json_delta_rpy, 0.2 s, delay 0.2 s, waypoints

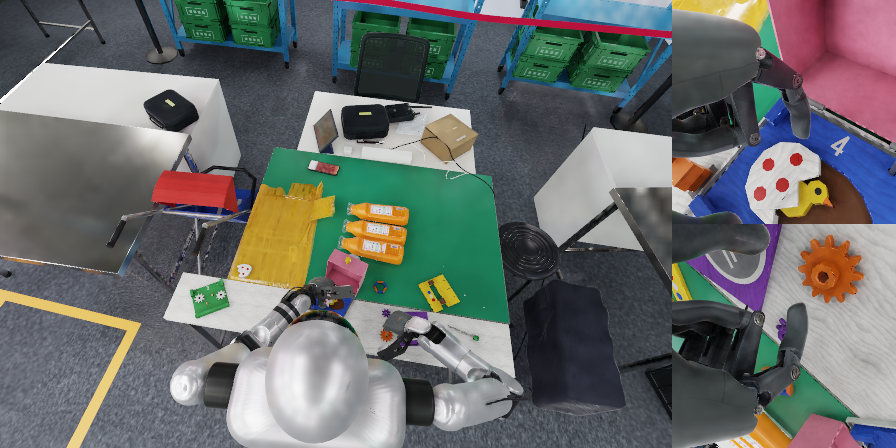R 273 -244 53, 0 2 -100, 49 87 2, 37, tips 16 98 123, 8 134 140, -4 97 79, -24 102 82, -45 98 76. L 402 9 46, -6 -31 -95, -92 38 -7, 60, tips -5 -81 134, -7 -146 145, -11 -95 78, -31 -98 78, -52 -94 71. Camera -85 -23 1341, 54 2 -84, 8 -100 3

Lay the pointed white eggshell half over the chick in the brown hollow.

{"right": {"position": {"x": -0.4, "y": -0.5, "z": 0.4}, "rotation": {"roll": -0.2, "pitch": 0.3, "yaw": 0.0}, "grip": 0.37, "index": {"index_x": 0.0, "index_y": -0.1, "index_z": 0.0}, "ring": {"ring_x": 0.0, "ring_y": 0.0, "ring_z": -0.1}}, "left": {"position": {"x": 8.3, "y": 20.8, "z": 20.0}, "rotation": {"roll": 0.8, "pitch": -0.1, "yaw": 0.3}, "grip": 0.61, "thumb": {"thumb_x": 0.1, "thumb_y": -0.6, "thumb_z": -0.2}, "index": {"index_x": 0.0, "index_y": 0.1, "index_z": 0.0}}}
